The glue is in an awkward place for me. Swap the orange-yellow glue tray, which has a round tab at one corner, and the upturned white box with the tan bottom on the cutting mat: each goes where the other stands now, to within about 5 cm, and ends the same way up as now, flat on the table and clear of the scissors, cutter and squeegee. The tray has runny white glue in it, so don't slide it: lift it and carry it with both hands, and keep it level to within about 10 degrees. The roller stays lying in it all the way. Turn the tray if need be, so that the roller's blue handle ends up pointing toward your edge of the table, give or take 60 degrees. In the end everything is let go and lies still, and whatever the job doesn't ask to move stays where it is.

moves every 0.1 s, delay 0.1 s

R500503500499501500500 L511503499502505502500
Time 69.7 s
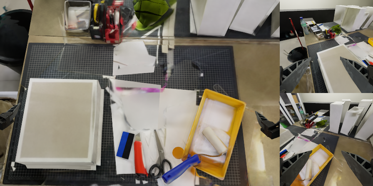C568 R592698316470558576593501536082e601663190 L396700323533558574591499460083e382674200

R500507500498503501500 L522506498504511505500
R498512500497505502491 L539513496506519509491
R498516500496507502491 L551517495508525511491
R498518499495508502482 L560519493509529512482
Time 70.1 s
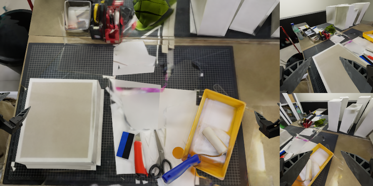C568 R593702316474560576595504530077e601664190 L407703323542555572581513443077e382673200

R497518499494507502487 L561520493509529513486
R497518499495507502480 L562520493509529513479
R497517500495507502486 L562519493509530513486
R497518499495507502484 L561519492509530513484e485492533
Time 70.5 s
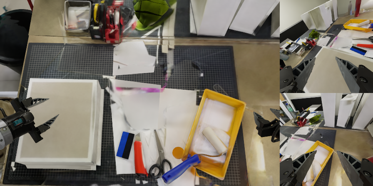C568 R592709316481565574598508518053e601665190 L430710319559555559547536420053e378669206

R497518500495507502491 L562519492509530513491e484489541
R496518500494508503494 L562517494510530512494
R496518500495507502500 L562517493510530513500
R496517500495507502500e505495508 L561518492509530514500
